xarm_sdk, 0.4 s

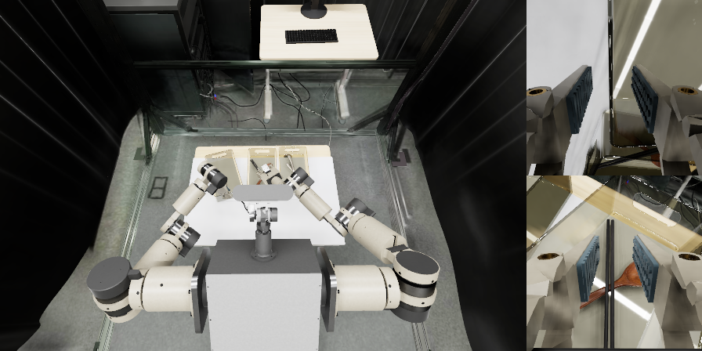R 611 10 112, 71 31 -63, 50 -85 14, 26. L 488 178 74, 10 -19 -98, 96 29 4, 31. Camera -92 -6 1303, 48 1 -87, 0 -100 -1
right.set_servo_cartesian([610.9, 10.1, 111.6, 167.4, -49.4, 40.3])
right.set_gripper_position(292)
left.set_servo_cartesian([488.4, 178.4, 73.5, 177.8, 12.2, 106.5])
left.set_gripper_position(351)

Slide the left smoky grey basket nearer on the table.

right.set_servo_cartesian([610.9, 10.1, 111.6, 167.3, -49.4, 40.3])
right.set_gripper_position(300)
left.set_servo_cartesian([487.5, 178.3, 65.9, 177.4, 12.3, 106.0])
left.set_gripper_position(0)
